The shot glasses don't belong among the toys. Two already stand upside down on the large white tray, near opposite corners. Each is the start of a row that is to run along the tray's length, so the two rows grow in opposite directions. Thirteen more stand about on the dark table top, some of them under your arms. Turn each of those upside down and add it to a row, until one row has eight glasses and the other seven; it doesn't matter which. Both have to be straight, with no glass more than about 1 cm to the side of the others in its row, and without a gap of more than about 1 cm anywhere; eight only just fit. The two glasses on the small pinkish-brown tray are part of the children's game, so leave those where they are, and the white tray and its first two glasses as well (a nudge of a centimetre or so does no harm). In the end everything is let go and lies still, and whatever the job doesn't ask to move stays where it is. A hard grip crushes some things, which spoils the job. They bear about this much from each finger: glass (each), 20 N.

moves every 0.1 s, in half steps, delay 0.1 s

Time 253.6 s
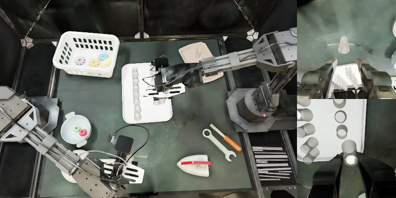C566 R512686333500599517600498508025 L478688272509589544403499523051

R482514491 L507512486
R484512493 L507510486
R484510495502500506500 L507508488
R486510495 L506508490
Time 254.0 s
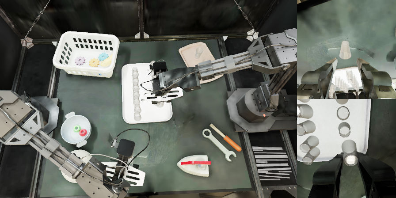C566 R510689331500599517600499508025 L479692271509589544403499523051

R488510495 L505506488
R490508498 L504502490
R492502500 L504498492
R494500504 L504494496
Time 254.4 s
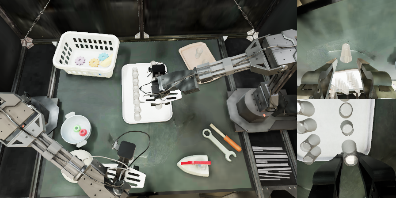C566 R510691330499599517600499508025 L479693270509589544403499523051

R494500504 L504492498
R494500504 L504492498
R494500502 L502492496
R496498502 L502494498
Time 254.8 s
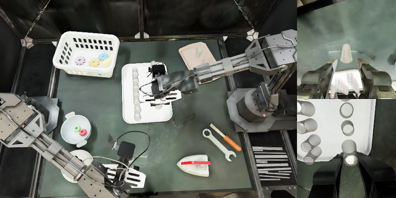C566 R509691330499598517600500508025 L479693269510589544402500522051

L502494498
L502494498
L502496502
L500494500
L500496500
hold
L500496500
L500496500
hold
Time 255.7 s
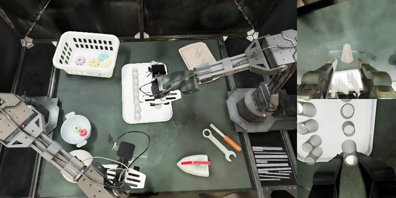C566 R509691330498598518600500508025 L479693269510589544402501522051

hold
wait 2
R500528496 L500508504
R498554494 L502514510
R502552494 L500514510
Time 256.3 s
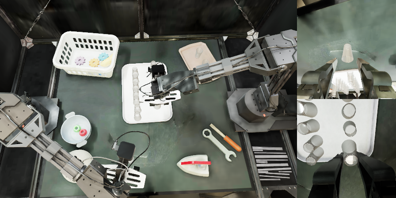C566 R508694330497598517600502508025 L480693269511589543403501522051

R504548496 L501518516
R504546498 L501524520
R508542498 L503532526
R508528500 L505534528
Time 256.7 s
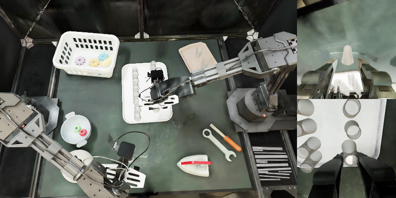C566 R507701329497598517600502508025 L480696270512590543403502523051

R508518498 L503528526
R508514502 L501528522
R508512502 L501528522
R510510502 L503530524
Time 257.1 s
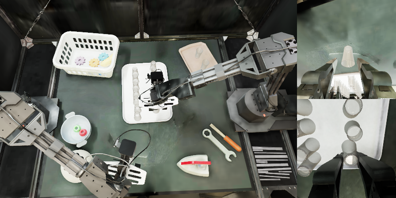C566 R507702329497598517600502508025 L481699272513590542403503523051

R508508504 L501526520
R508510504 L501530522504498504500
R506510506 L499532522504498506500
R508510508 L497536522504498506500
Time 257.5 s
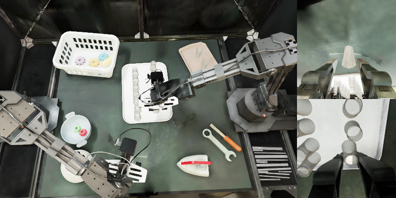C566 R507702329497598517600502508025 L481700273513590542403503523051

R508510508 L497532522504498506500
R508510506 L497528520504498506500
R508510506 L495526518504498506500
R508510508 L495526516504498506500
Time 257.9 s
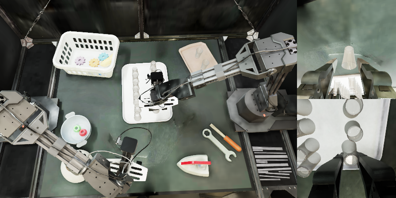C566 R507702329496598517600502508025 L482701274513590542403503523051

R508506508 L495526516504498506500
R508506506 L495524514504498504500
R506506506 L495520512
R504504506 L498510508
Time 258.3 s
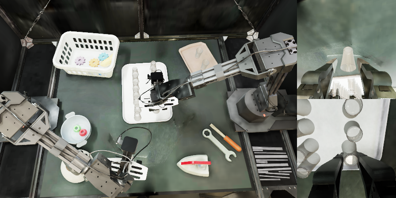C566 R508703329497598518600502508025 L481703276511589543403501523051

R504504506 L498504504
R504504506
R504502504
R504502502
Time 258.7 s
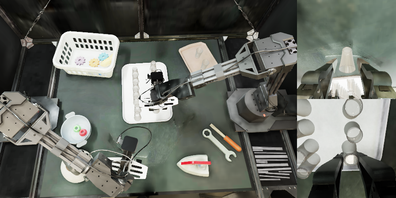C566 R508703330497598517600502508025 L481704276511589544402501522051

hold
hold
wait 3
R502502500500500498521 L500500500500500502495
R502502500500500500521 L500500498500502500495
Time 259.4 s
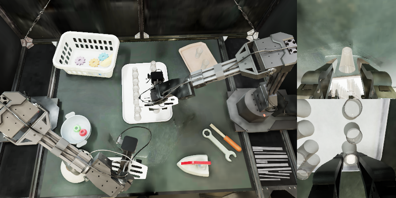C566 R508704331498598518600501508032 L481704276510589544402501522050

R498498496500500502513 L500500500500500500490
R492492492 L502500498500500500490
R492492492 L502500498500500500490
R492492494 L500500500500500500490
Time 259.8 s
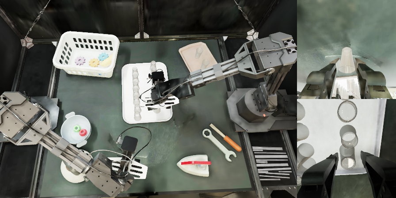C566 R509705331499598518600500507045 L481704276510589544402500522036

R492492494 L502498500498500500490
R492492494 L502498498498500500490
R494494494 L502498498498500500495
R494494496 L502498500498500500495
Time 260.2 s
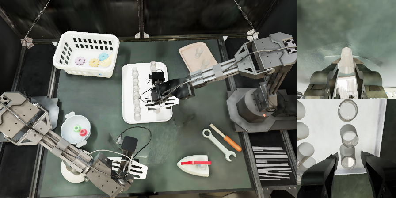C566 R509705331499598518600500508045 L481704276510589544402500522032

R494494498 L502498498500500500495
R498496500 L502498500498500500505
R496496502
hold
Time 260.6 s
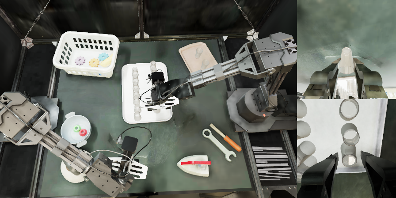C566 R509704330498598518600501508045 L481704276510589544402500522032

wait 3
R500472502504496504500 L498474504498500490500
R498440502510490510500 L498448510497500482500
R502422502517482517500 L491422524495500470500
R508418504523476519500 L484412537496502462500
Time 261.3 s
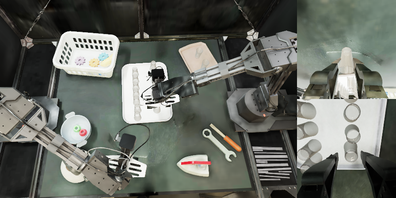C566 R507695331490597522599508513045 L481698278518589542403509521032

R521424517525474519500 L478408553494506460500
R529426531525472519500 L473412565494510462500
R534430548525470519500 L473420577496512466500
R538432556525468519500 L474426589495514468500
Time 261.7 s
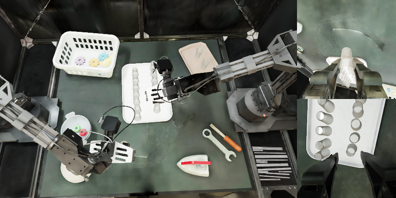C566 R510679335471590533593519530045 L477681289541584536409533525032

R541438566523468519500 L476434595495514470500
R543442578521468517500 L478440597495516472500
R540454580519472513500 L482452589497516478500
R535464576516476511500 L484464579497514484500
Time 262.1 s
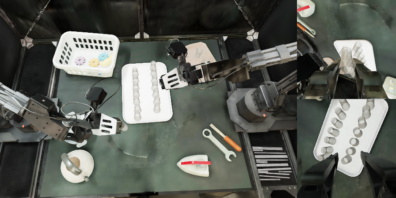C566 R516664347451580536582526551045 L474668306558576528419551529032

R529474565514478509500 L489474568497512486500
R525478561512480511500 L491474566495510488500
R523482559510480508500 L493476566495510488500
R524484555508480508500 L493478564495510488500
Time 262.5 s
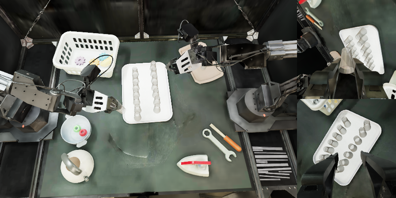C566 R520656357439571535570528565045 L472661319567571522427560533032

R521488557506482510500 L495480564495510488500
R517490557506482510500 L499480566493510488500
R510504538502490506500 L502490544492504492500
R508506536500490508500 L504494542490502492500
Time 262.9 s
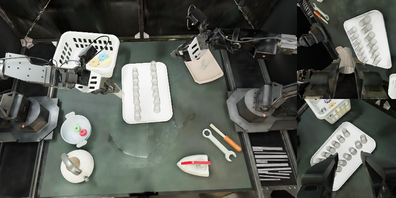C566 R523650367430564532560528575045 L471655331574565516434567534032

R506506536502484508500 L504496538490508492500
R510504548502486510500 L506490556490504490500
R508506548499488512500 L507490560489500487500
R504508544499488514500 L511490563487500485500
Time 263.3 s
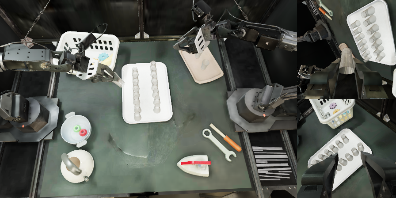C566 R524647373422557527548526584045 L471652339579561510440572536032

R500512544497486516500 L515490569485500485500
R496520540497486516500 L519492577483498485500
R494522538497486518500 L522490581481496481500
R493524530495488516500 L521492571483496483500
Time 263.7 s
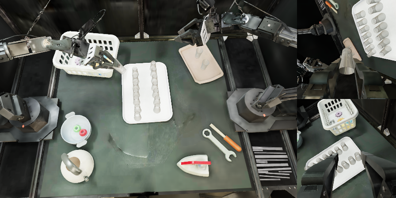C566 R524645380414547521535524591045 L472649352585552506449579533032

R487522525495488518500 L525496573483492481500
R479524519499488520500 L529498575485490479500
R477522517499490522500 L529504575483490479500
R466522510501492526500 L531502577483484477500
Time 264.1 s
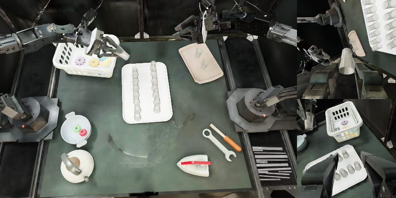C566 R521645383408535515524522595045 L475648365590542507458587525032

R454518508505494530500 L535504580483480473500
R464522504501498522500 L527504557487484481500
R454520498503500524500 L528504551487482479500
R440520495509502528500 L530504551487478475500
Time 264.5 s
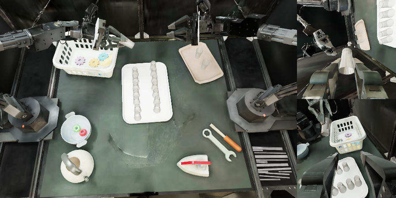C566 R515645385403519514518517597045 L479647376594530514468594515032

R430522493511504533500 L532508551485472471500
R432520495513504533500 L528510543485472471500
R458520498505504522500 L521516521487482481500
R466518500507500520500 L522518509487486479500
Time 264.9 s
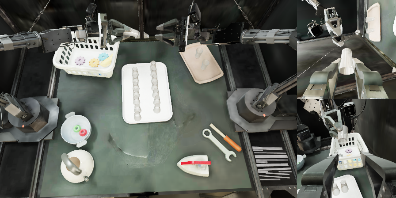C566 R503646383401499515515509598045 L483645385595515529483598507032

R468514505515498523500 L522518505487486475500
R472514503511498519500 L520516499489490481500
R476510503505498512500 L522518493491496488500
R476510505502498508500 L524518491494498492500
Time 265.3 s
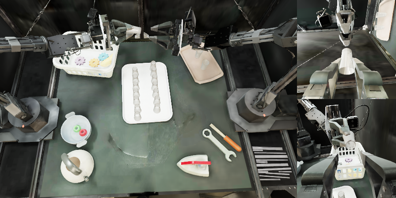C566 R499646384402488513513503599045 L485645387593504536494600503032

R476508505504498506500 L527520489496500494500
R476508503504498504500 L525518487
R478510503502498504500 L523516489496502496500
R480510503502498504500 L524510491
